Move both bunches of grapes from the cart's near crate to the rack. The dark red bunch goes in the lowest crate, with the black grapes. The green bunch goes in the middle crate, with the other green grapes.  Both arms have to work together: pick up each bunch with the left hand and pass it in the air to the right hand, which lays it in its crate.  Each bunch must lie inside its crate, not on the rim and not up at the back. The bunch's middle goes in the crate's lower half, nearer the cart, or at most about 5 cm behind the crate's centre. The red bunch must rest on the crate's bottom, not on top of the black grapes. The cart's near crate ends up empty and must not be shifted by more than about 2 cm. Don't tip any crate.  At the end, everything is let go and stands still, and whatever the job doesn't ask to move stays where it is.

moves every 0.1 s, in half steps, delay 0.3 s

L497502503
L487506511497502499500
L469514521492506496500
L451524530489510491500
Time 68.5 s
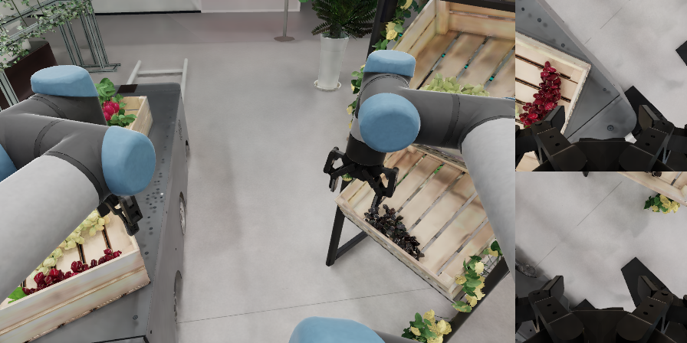C537 R551618376498600500582502443085 L428618357500600500583500445085

L434532536487512487500
L417542541489512485500
L400550541490512482500
L386558537491512480500
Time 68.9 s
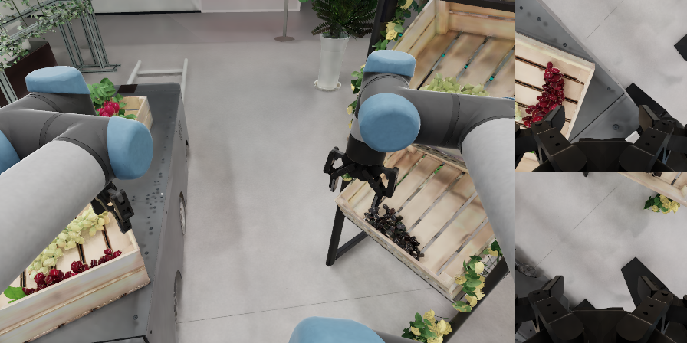C537 R551618376498600500582502443085 L422621361503600495581495441085

L376564527495512477500
L371568518498512475500
L374568507503510476500
L382564498503508478500
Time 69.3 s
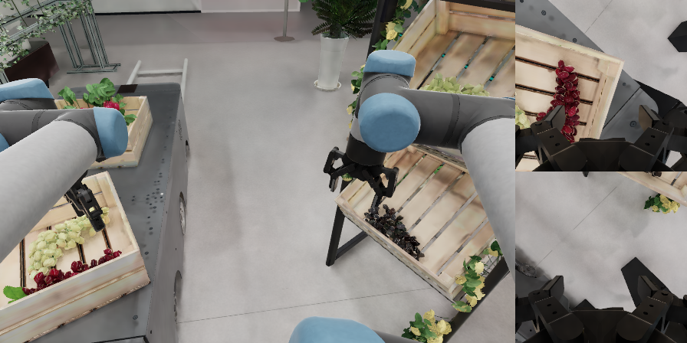C537 R551618376498600500582502443085 L403630368514598489575482436085

L399558493505506482500
L421546490504504486500
L451530492504502492500
L480514496
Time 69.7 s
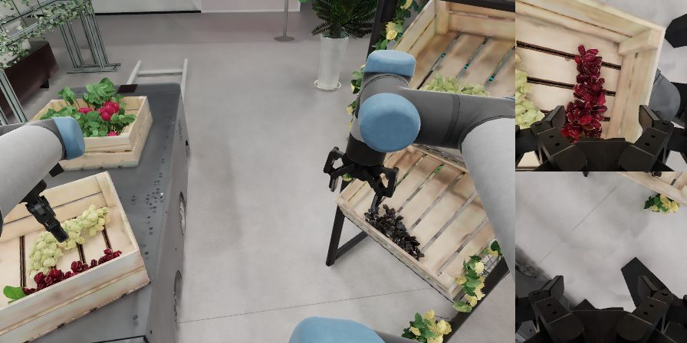C537 R551618376498600500582502443085 L381642370528595489567472431085

L496506499
hold
hold
hold
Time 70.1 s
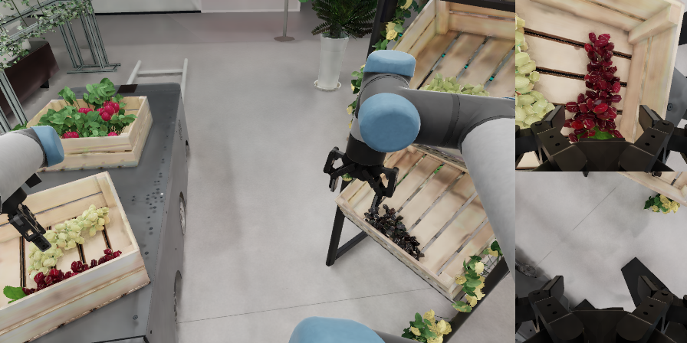C537 R551618376498600500582502443085 L372647369532594490565471430085

L503516497
L513550494503500501500
L525588488
L534610483505498503500
L535604478503498503500
L527574479503498503500
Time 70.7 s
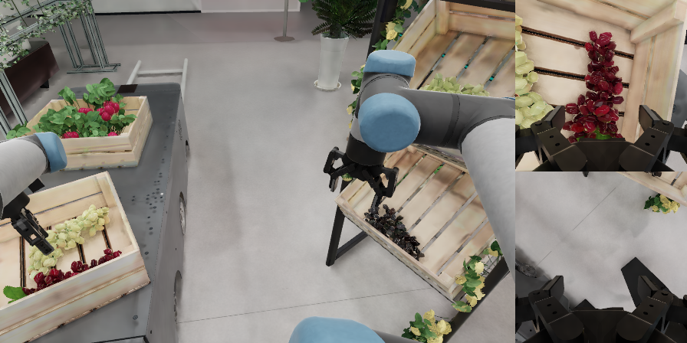C537 R551618376498600500582502443085 L373652368531595491565472429085

L517536486
L506512494
L503504497
L503502497
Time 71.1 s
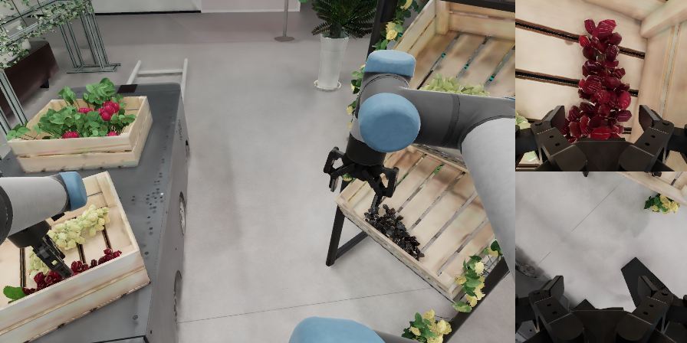C537 R551618376498600500582502443085 L378668365529595494566475429085

L503502497
L503502497
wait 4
L502508499
L504514499
L506520498
L506518498
L506518498
L506516498
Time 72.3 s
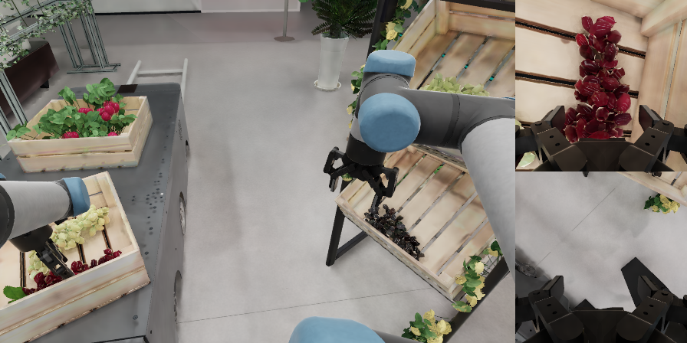C537 R551618376498600500582502443085 L379670365529595494566475429085

L504516499
L504516501
L504514501
L504514499
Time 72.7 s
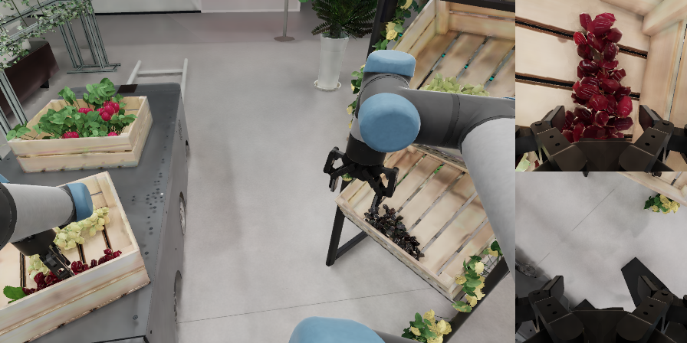C537 R551618376498600500582502443085 L380673364529595494566475429085

L502512499
L502512499
L502510499
L504508499
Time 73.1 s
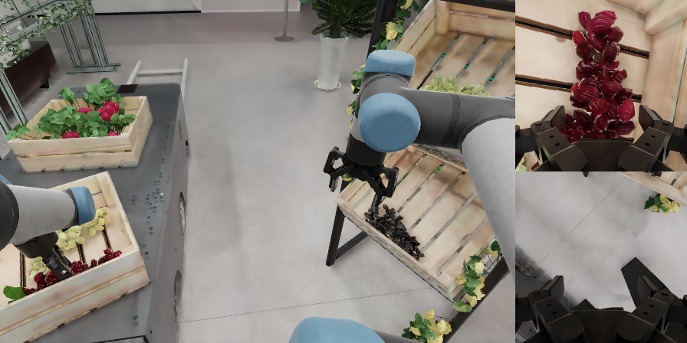C537 R551618376498600500582502443085 L381675364529595494566475429085

L503508501
L503508501
L502508499
L502508499
